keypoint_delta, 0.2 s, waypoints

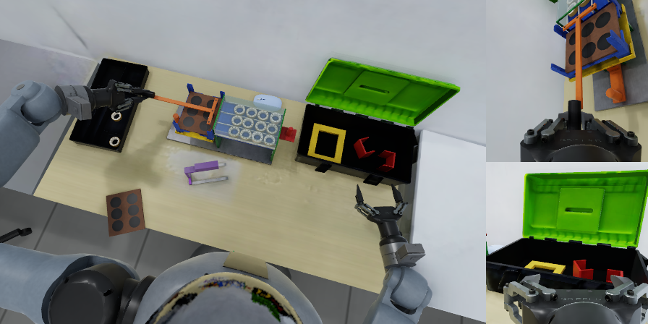R 403 831 198, -2 26 97, 100 0 2, 103. L -307 773 478, 64 62 47, -18 71 -68, 20. Camera 948, 0 95 31, 100 0 0

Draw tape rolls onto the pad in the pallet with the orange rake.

L532500491505485513498513486
